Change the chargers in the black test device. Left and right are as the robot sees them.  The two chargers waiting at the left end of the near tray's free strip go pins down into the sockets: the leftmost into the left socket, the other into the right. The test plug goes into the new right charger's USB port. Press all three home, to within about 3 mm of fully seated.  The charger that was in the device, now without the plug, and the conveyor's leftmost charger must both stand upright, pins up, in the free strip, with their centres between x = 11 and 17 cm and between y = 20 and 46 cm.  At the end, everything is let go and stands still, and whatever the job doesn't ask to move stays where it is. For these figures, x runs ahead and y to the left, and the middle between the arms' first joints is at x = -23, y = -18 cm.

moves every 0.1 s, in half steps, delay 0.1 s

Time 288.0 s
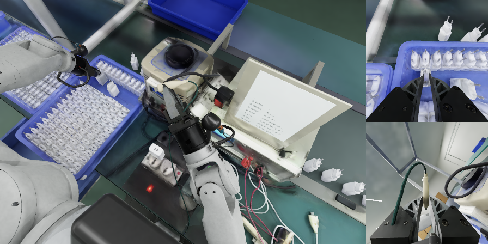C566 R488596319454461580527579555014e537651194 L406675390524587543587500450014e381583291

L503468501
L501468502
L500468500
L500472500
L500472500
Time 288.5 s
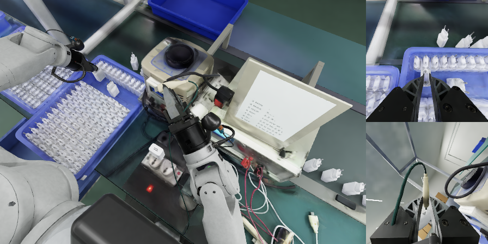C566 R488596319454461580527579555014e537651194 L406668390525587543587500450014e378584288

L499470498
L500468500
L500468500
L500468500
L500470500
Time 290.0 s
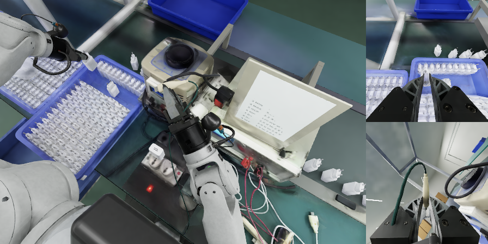C566 R488596319454461580527579555014e537651194 L404649388529582550587500450014e373589275

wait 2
L510500488501506497490e497502490
L537500457505520493490e490504465
L567500414508536489490e482504435
L577496376508548489490e478500413
L571490358507550492490e481490407
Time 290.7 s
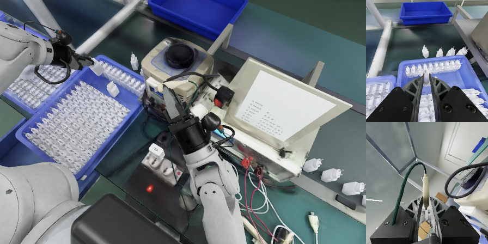C566 R488596319454461580527579555014e537651194 L418647373547576546571499430014e371589267

L553490367505544497490e488484417
L530496407501528502490e495486444
L509500460499510503490e498492477
L502500490
hold
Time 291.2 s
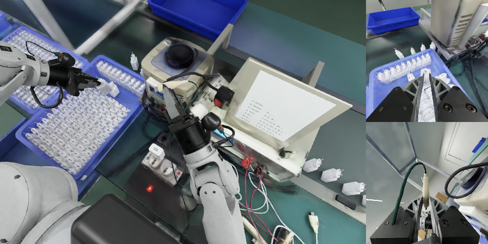C566 R488596319454461580527579555014e537651194 L426645354556574536554500416014e369588253

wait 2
L503504488497498495490e500504491
L515512462490494480490e501516470
L536520429481490460490e506532444
L564514402473486440490e513550422
L591496391469484424490e525566405
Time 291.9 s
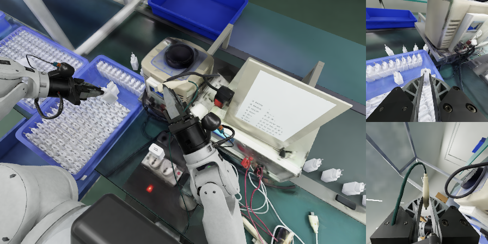C566 R488596319454461580527579555014e537651194 L433648341572562531556474421014e372594243

L613466394469482408490e541580398
L623428409471480394490e559590398
L617394430476480387490e575592403
L596370451482482386490e588590417
L567360468486484393490e592580433
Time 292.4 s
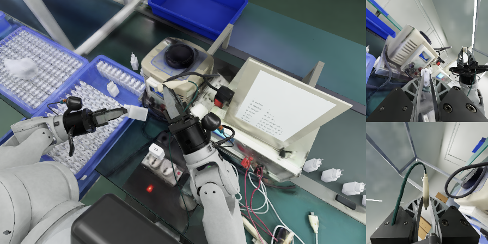C566 R488596319454461580527579555014e537651194 L462627319591487538513420442014e385612221

L537370480490486407490e586566449
L514398489495490427490e570548466
L504438494498496454490e545530483
L501474497500498482490e520514495
L500492500
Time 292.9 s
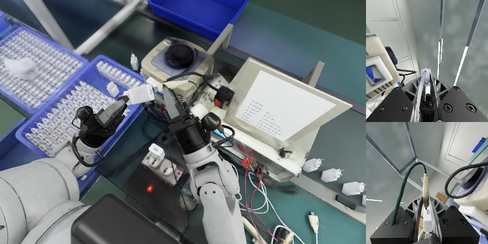C566 R488596319454461580527579555014e537651194 L466606316569445546473421445014e399624211

hold
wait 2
R496504500
R492506502
R489506501
R493502499
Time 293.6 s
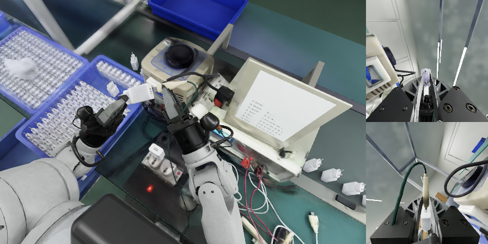C566 R487597319454461580528579554014e537651194 L466606316569445546473421445014e400624211

R493502499
R493502499
R490504498
R491504500
R491502500
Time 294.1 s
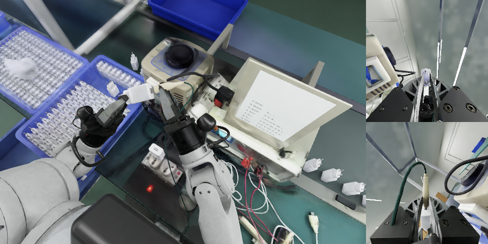C566 R485597319454461580527579555014e536652194 L466606316569444546473421445014e400624211

R493504499
R491504500
R491504500
R491504500
R490506498
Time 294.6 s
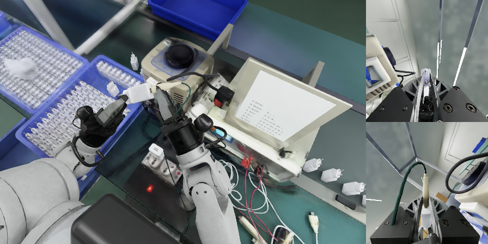C566 R484597319454461580528579555014e535652194 L466606316569444547473421445014e400624211

R488506499
R486508498
R486508498
R488506497
R493504499
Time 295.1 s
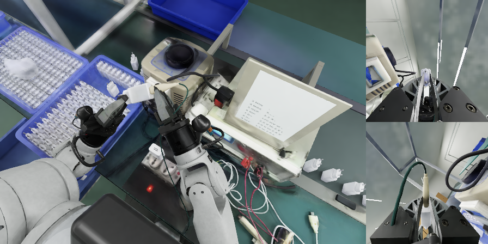C566 R483598319454461580528579555014e535652194 L466606316569444547473421445014e400624211

R493504499
R493504499
R493504499
R493504499
R493504499
R493504499
R493504499
R493504499
R493504499
R493504499
R493504499
R497502499500496500526
R500500500500496500526
R503500501499500498519
hold
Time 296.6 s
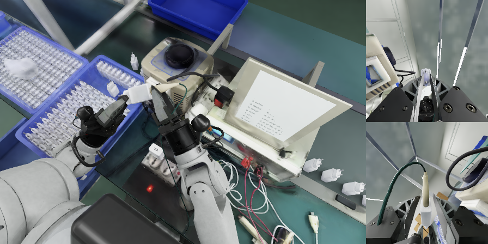C566 R483598319453461579527579555038e535652195 L466606316569444546473421445014e400624211

hold
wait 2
R479508499e491502500
R443524497e475504499
R429528492e468504498
R457516494e481502498
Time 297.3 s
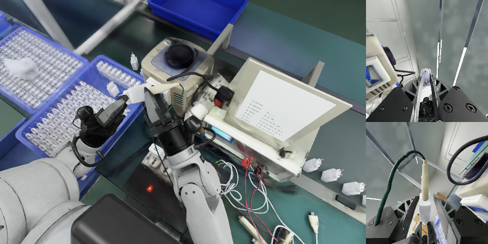C566 R474602318453462580528579555038e533652195 L466606316569444546473421445014e400624211

R488504499
hold
hold
hold
R500498500500500500462
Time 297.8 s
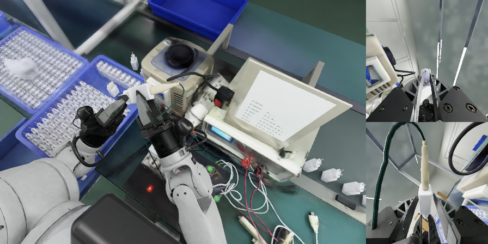C566 R473602318453462580528579554038e531652194 L466606316569444546473421445014e400624211

R500498500500500500462
R500500500500500500477
R500500500500500500478
R500500500500500500478
hold
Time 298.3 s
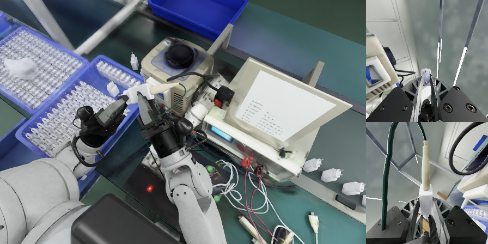C566 R473602318453462579527579555023e531652194 L466606316569445546473421445014e400624211

L500500500500500500530
L500500500500500500530
L500500500500500500523
L502500499500500500505
hold
hold
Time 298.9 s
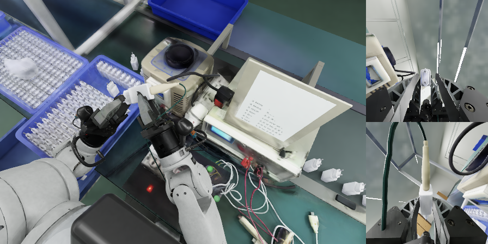C566 R473602318453462579527579555023e532652194 L466606316569444546473421445043e400624211

R505496496505500496490e505500497
R515488481514498484490e518498491
R525480461526496467490e536494482
R532480442534494450490e553490476
R530494430536488438490e565484473
R529514422534484428490e570478470
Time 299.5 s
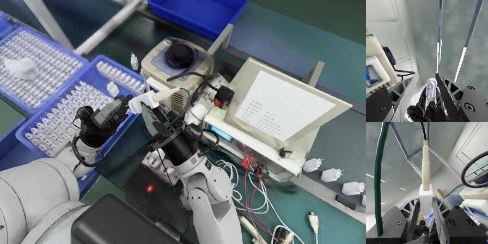C566 R477600306434464566546550573023e541650190 L466606316569444546473421445043e400624211

R530536421525484423490e571472468
R537552424516484423490e569468468
R541560433510486429490e562466472
R544556445503490438490e552468475
R540544458500494453490e540474481
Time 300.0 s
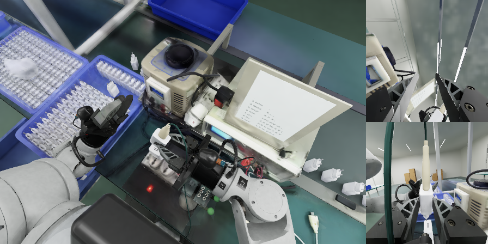C566 R486615287415509552552506585023e556643183 L466606316569444546473421445043e400624211

R526524476500498473490e522484487
R511508490499500489490e508494494
R502500495
hold
hold
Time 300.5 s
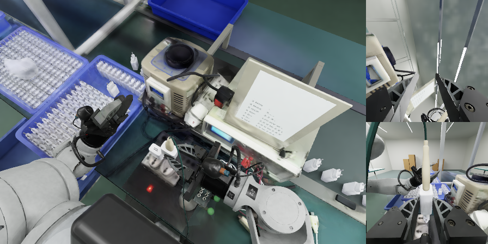C566 R489618284416519551552500585023e560640180 L466606316569444546473421445043e400624211

hold
R498538505498500496490e496500491
R495612507495500489490e485500474
R488632499490498489490e482498469
R489574492492498497490e491498482
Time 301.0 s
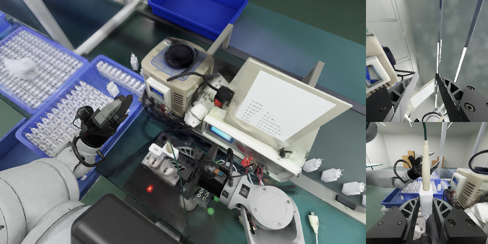C566 R489634285418526551552499585024e559640178 L466606316569444546473421445043e400624211

R496518495
hold
hold
hold
R498504501
R496506502
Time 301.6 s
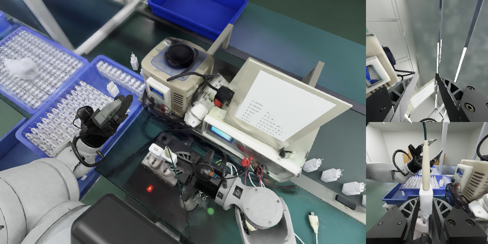C566 R488637285417526550552500585024e558640176 L466606316569444546473421445043e400624211

R496508502
R497506504
R497506504
R497504504
R498504501
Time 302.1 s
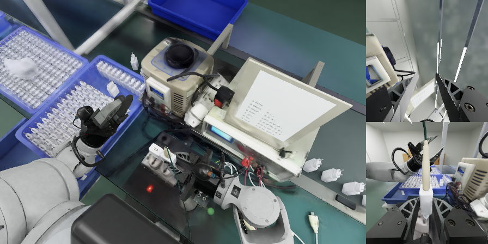C566 R487638285417526550552500585024e557640176 L466606316569444546473421445043e400624211

R500506500
R500508500
R500508500
R500508500
R501506502
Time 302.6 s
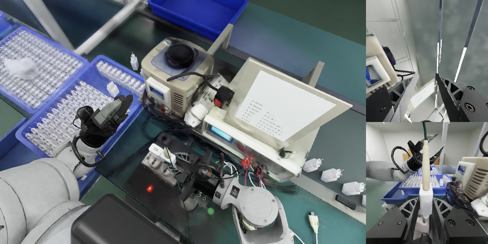C566 R487640285417526550552500585024e557640176 L466606316569444546473421445043e400624211

R501504502
hold
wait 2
R500504500
R500508500
R500512500
